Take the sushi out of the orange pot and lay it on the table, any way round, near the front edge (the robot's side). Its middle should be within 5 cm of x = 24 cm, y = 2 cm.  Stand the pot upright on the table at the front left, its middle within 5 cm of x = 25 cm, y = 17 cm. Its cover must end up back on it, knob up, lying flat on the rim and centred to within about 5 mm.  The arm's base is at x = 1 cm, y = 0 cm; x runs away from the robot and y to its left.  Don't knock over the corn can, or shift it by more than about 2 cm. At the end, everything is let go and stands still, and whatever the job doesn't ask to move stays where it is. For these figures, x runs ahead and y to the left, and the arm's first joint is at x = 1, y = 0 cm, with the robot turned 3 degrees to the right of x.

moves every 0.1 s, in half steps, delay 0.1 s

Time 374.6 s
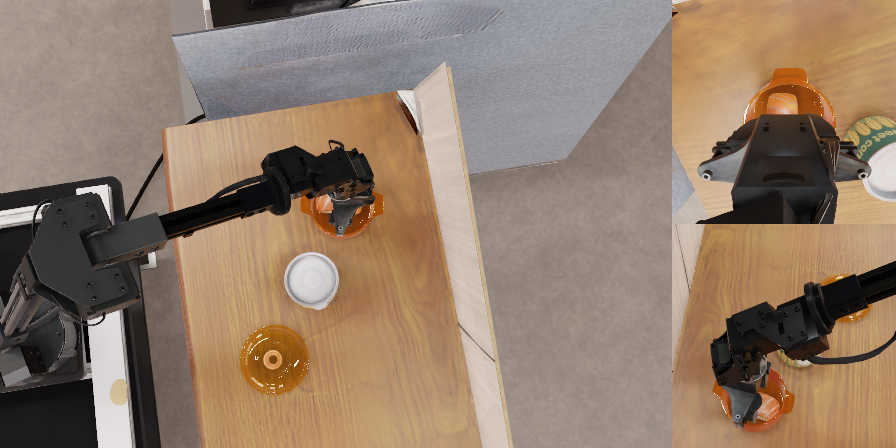C580 R501724295502600501503499600038

R498510499499500502463
R498504499499498502472
R498504499499498502472
R498504499499498502472
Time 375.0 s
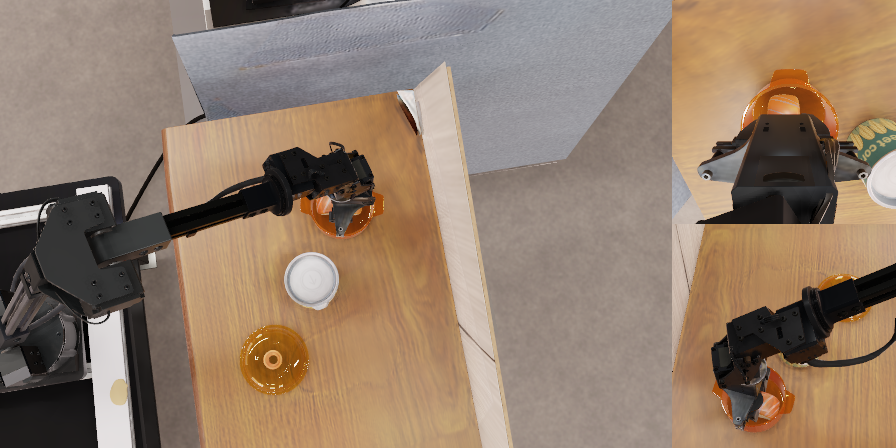C580 R501725295502600501502499600029

R502474497
R505442496
R504430498
R506428499
R503450500
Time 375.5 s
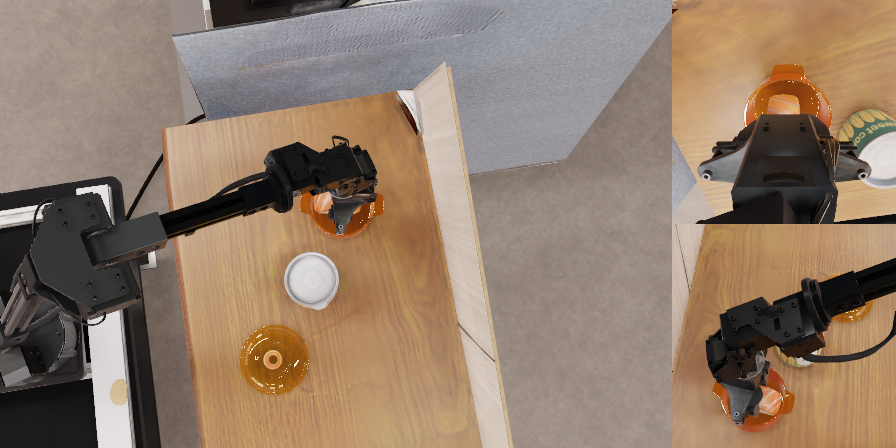C580 R501719295498600500503500600029

R501474498
R498490499
R500490497
R498490496
R497492498
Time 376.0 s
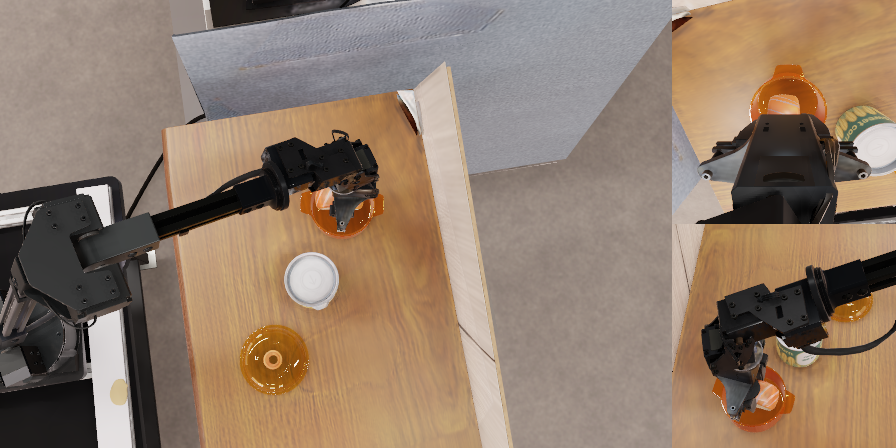C580 R501716295500600500503500600029

R501490498
R500494500
hold
hold
